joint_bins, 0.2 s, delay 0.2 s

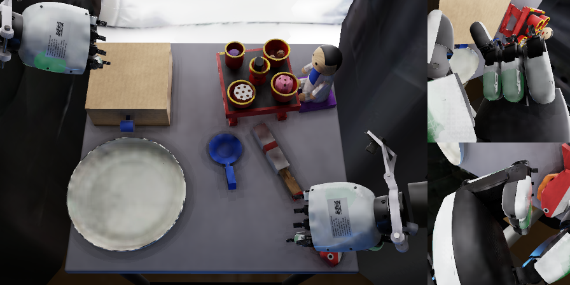R joints -52 -45 58 -71 53 -37, 293 -187 28, -50 4 -87, -7 -100 0, 63, tips 35 114 76, 37 26 84, 11 74 12, 24 73 -4, 37 72 -19. L joints 10 -72 116 111 -79 14, 561 223 129, -8 0 -100, 0 -100 0, 27, tips 50 -100 60, 49 -48 63, 29 -76 1, 46 -71 -7, 57 -73 -27. Camera 149 0 702, 41 0 -91, 0 -100 0

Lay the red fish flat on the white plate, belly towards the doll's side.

124 124 130 132 128 123 190 128 128 128 128 128 128 128 128 128 128 128 128 128 128 128 128 128 128 128 128 128 85 128 128 128 128 128 128 128 128 128 128 128 128 128 128 128
